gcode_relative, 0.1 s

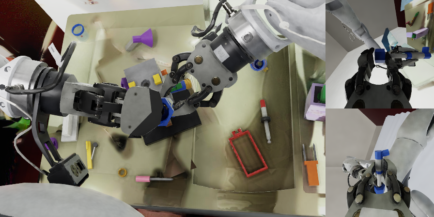R 286 -72 338, -50 77 -40, -66 -63 -40, 20. L 243 -80 428, -8 -97 -25, 37 20 -91, 27. Camera 105 -205 847, 31 25 -92, 11 -97 -23

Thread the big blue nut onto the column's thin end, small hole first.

T1 G91 G1 X0.0 Y0.0 Z0.0 A0.0 B0.0 C0.0 S0.0
T2 G91 G1 X0.0 Y0.0 Z0.0 A0.0 B0.0 C0.0 S0.0
